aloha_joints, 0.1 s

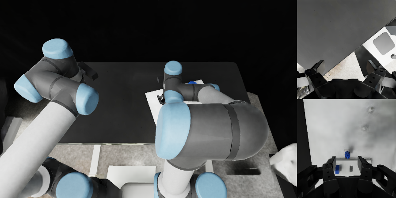R joints -182 -81 124 -133 -90 -18, 455 -133 69, -1 -1 -100, 28 -96 0, 45. L joints -204 -116 117 -89 -90 17, 326 253 288, -4 2 -100, -66 -75 1, 85. Camera -81 -32 942, 54 1 -84, 0 -100 -1
[-3.560, -2.018, 2.043, -1.550, -1.570, 0.304, 1.00, -3.178, -1.414, 2.167, -2.316, -1.575, -0.318, 0.53]

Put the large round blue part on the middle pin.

[-3.560, -2.018, 2.043, -1.550, -1.570, 0.304, 1.00, -3.180, -1.418, 2.164, -2.315, -1.574, -0.320, 0.52]
